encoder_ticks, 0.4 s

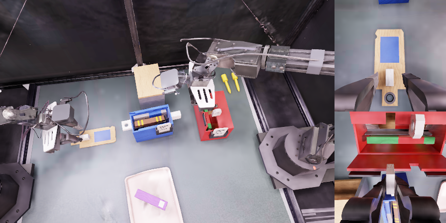R joints -32 -2 21 4 63 -33, 185 -162 143, 0 15 -99, -100 0 0, 10. L joints 47 -13 58 -43 27 78, 162 220 61, 2 -51 -86, -100 -4 0, 32. Camera -122 -38 732, 43 -6 -90, -14 -99 0
1684,2028,2284,2095,2770,1669,10,2577,1901,2703,1558,2356,2931,32

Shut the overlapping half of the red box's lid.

1562,1889,2470,2337,2591,1403,6,2577,1901,2703,1558,2356,2931,33
